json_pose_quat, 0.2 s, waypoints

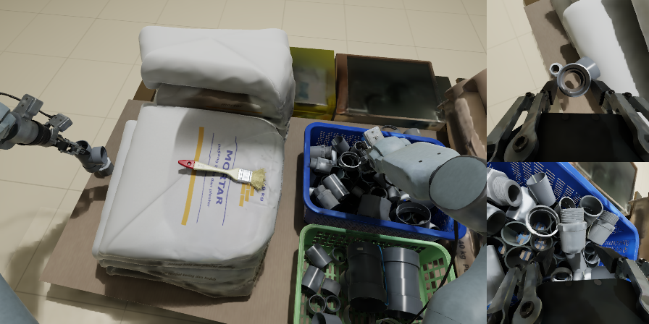R 709 -380 182, 48 -24 -84, 35 -83 43, 77. L 573 595 260, 37 -14 -92, -35 -94 0, 56. Camera 110 -5 1036, 53 8 -84, 14 -99 0
{"right": {"position": [0.709, -0.380, 0.182], "rotation": [0.179, 0.933, 0.227, 0.215], "gripper": 0.077}, "left": {"position": [0.573, 0.595, 0.260], "rotation": [0.037, 0.963, -0.174, 0.201], "gripper": 0.056}}

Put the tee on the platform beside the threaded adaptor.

{"right": {"position": [0.714, -0.380, 0.177], "rotation": [0.179, 0.931, 0.229, 0.220], "gripper": 0.076}, "left": {"position": [0.582, 0.596, 0.232], "rotation": [0.034, 0.963, -0.172, 0.204], "gripper": 0.015}}
